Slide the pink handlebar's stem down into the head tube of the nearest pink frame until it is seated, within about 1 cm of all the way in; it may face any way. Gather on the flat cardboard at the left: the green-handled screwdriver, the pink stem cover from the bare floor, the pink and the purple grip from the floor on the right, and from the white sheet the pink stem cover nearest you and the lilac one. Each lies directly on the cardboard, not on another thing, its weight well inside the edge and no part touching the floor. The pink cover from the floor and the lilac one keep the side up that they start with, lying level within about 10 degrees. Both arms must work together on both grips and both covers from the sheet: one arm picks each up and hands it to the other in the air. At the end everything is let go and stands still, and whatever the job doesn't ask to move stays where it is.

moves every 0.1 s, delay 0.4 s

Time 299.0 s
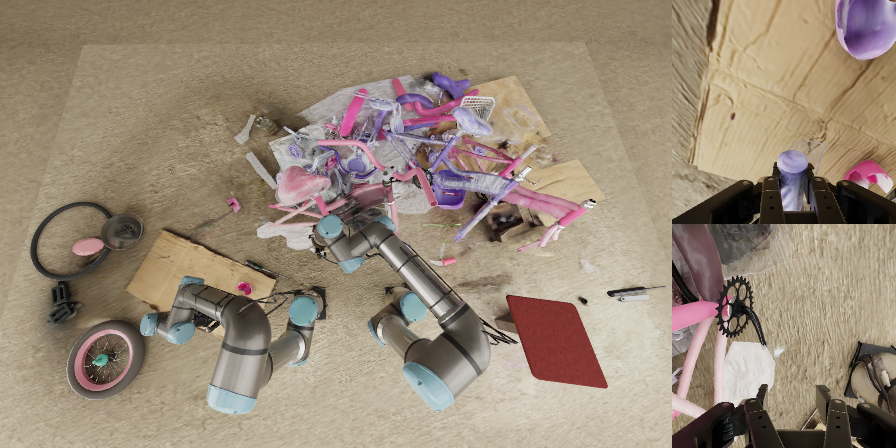C575 R483757293480598495520500402054 L378798219550587502497500600025

L500516500
L501520500
L501521500
L501521500
L501519500
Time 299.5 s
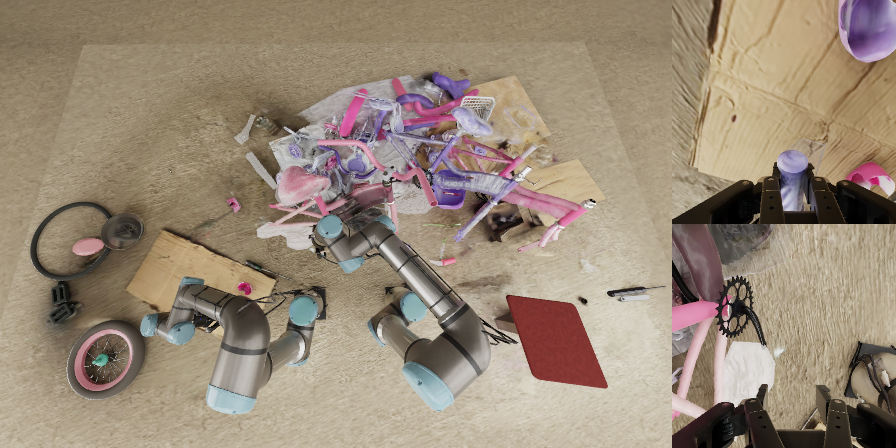C575 R483757293480598495520500402054 L378799219550587502497500600025

L501516500
L501514500
L501513500
L501509500
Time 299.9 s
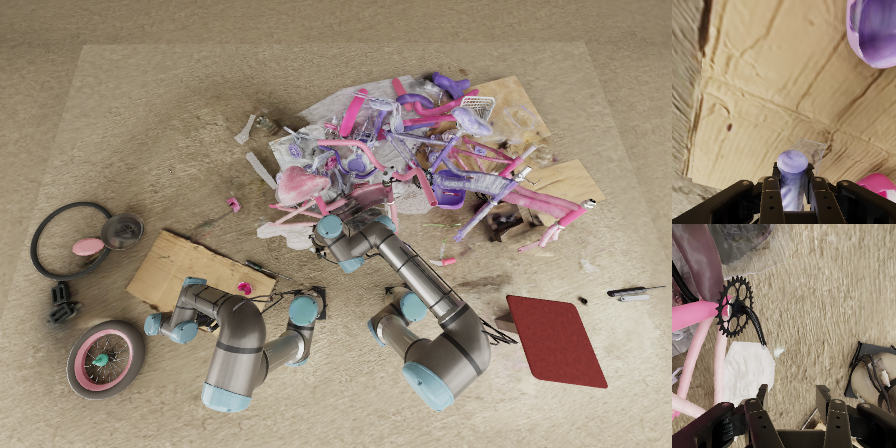C575 R483757293480598495520500402054 L378804219550587502497500600025

L501506500
L501504500500500500535
L501502500500500500535
L501501500500500500535
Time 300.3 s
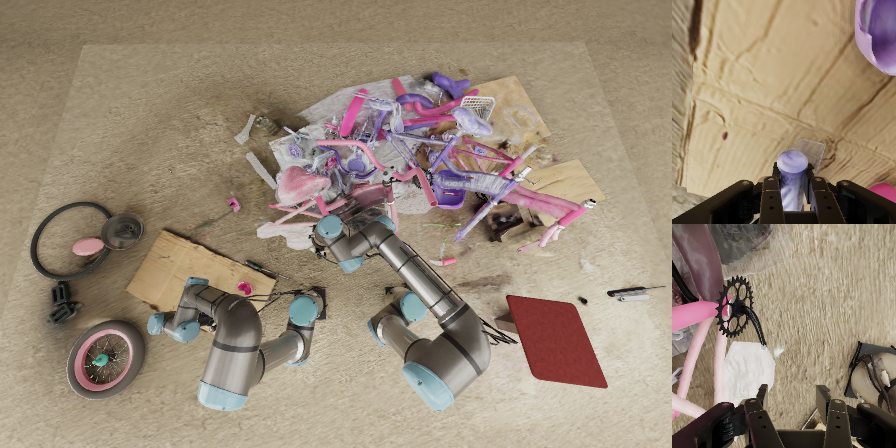C575 R483757293480598495520500402054 L378807219550587502497500600025

L501501500500500500535
L501500500500500500526
L501500500500500500510
hold
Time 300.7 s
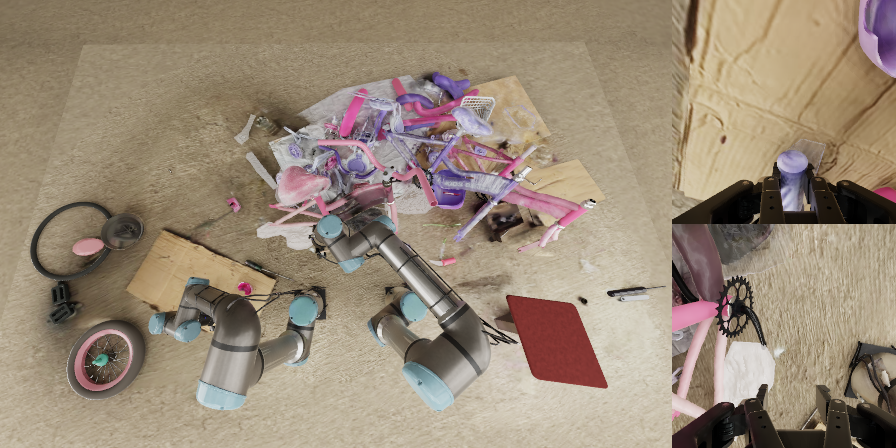C575 R483757293480598495520500402054 L378808219550587502497500600033

hold
hold
hold
hold
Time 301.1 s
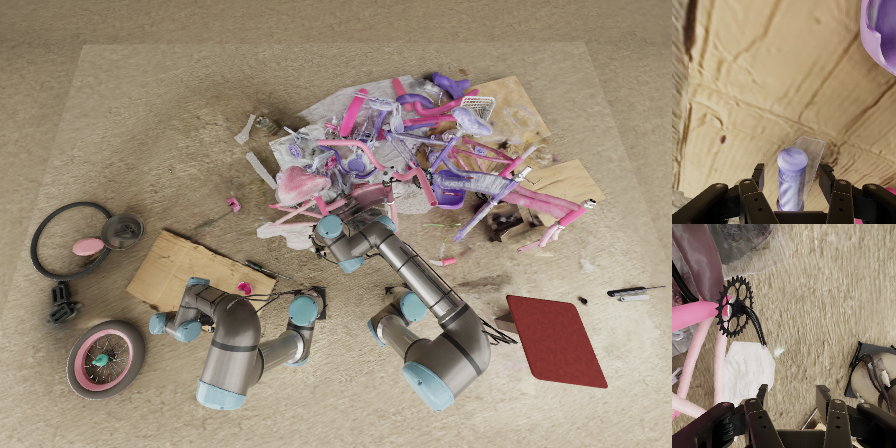C575 R483757293480598495520500402054 L378808219550587502497500600060

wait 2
L499494500
L500488500
L499482500
L499478500
L499481500
L500481500
L500480500
L500478500
L499477500
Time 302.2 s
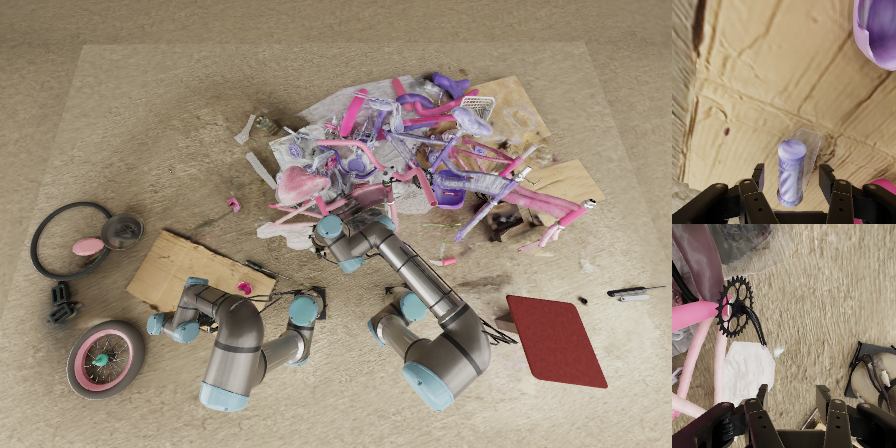C575 R483757293480598495520500402054 L378804219550587502497500600060

L499481500
L499486500
L499492500
L500496500
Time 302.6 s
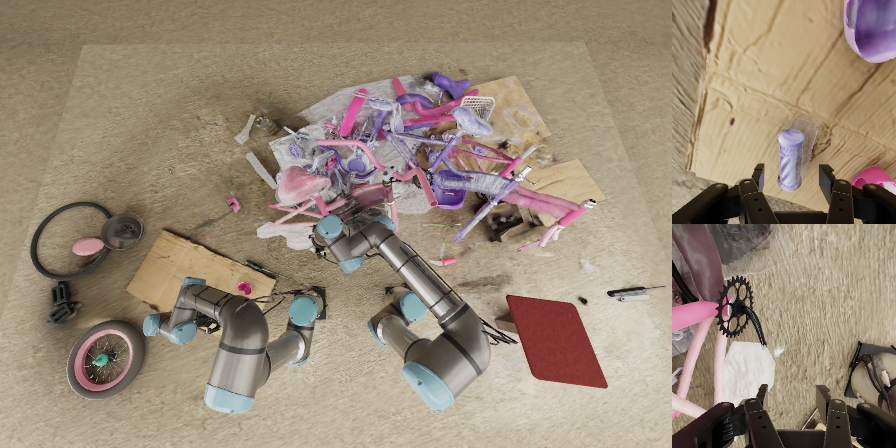C575 R483757293480598495520500402054 L378799219550587502497500600060

L500498500
hold
hold
hold
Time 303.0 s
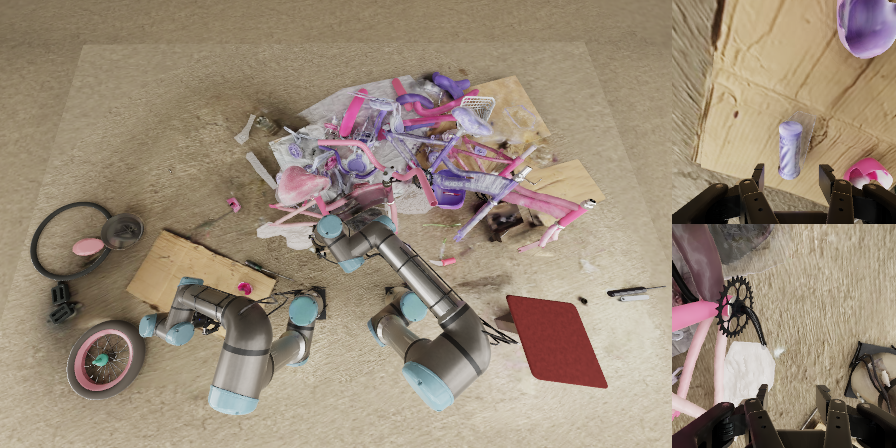C575 R483757293480598495520500402054 L378796219550587502497500600060

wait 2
R507502504501500500500
R525507513503500498500
R553515524506499494500
R587523534509498490500
R619532538511497485500
R601527530509497487500
R619532525508497484500
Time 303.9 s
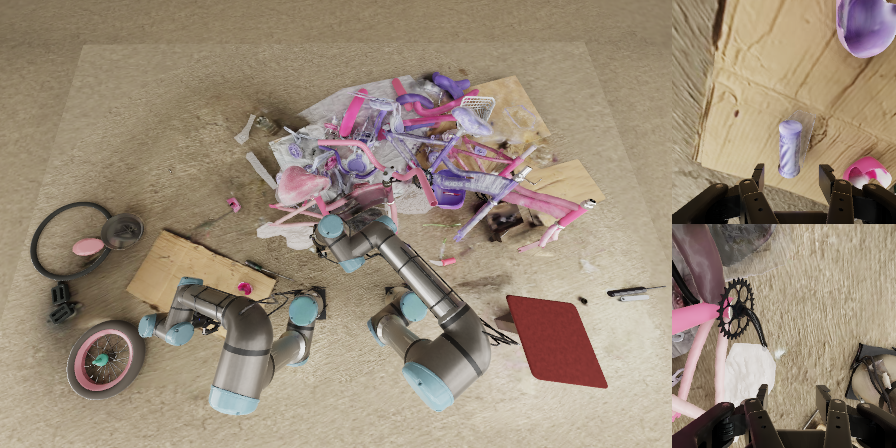C575 R486758295481598497520501402054 L378796219550587502497500600060

R633536516507496480500
R608530509505497484500
R621534500503496481500
R625537488501496479500
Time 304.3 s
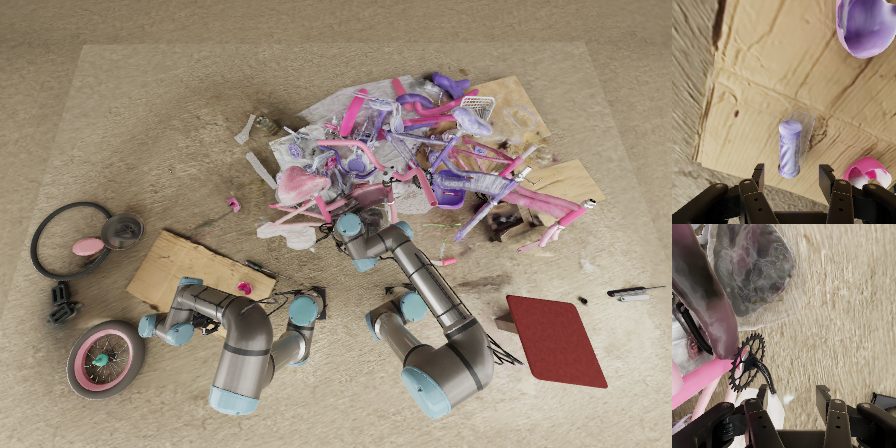C575 R511765303491600505523507403054 L378796219550587502497500600060

R600529487500497483500
R601531478498497482500
R594530472496497483500
R586528469495498484500
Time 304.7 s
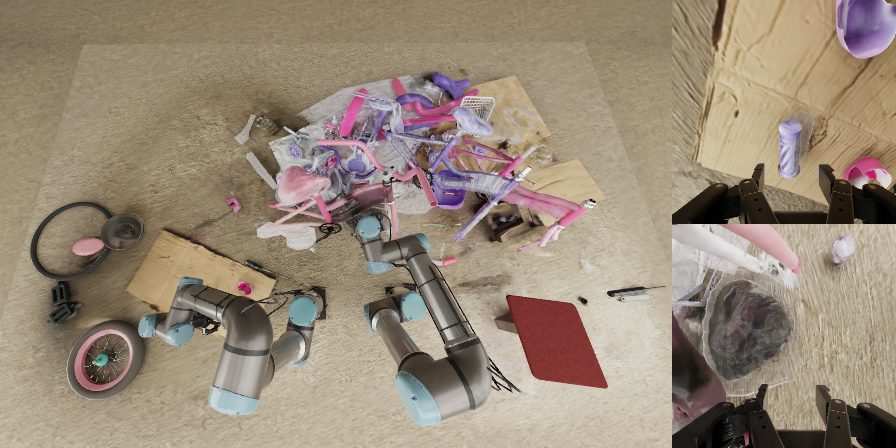C575 R540773305506599509527507404054 L378796219550587502497500600060

R568523472495498487500
R546516479496499491500
R527510487497499495500
R514505493498500497500
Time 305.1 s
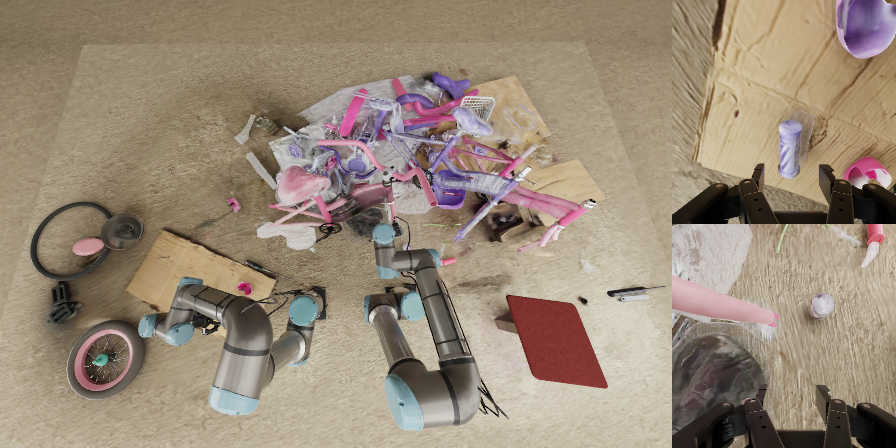C575 R565780300521597508530501405054 L378796219550587502497500600060

R507503496
R503501498
R501501499
hold
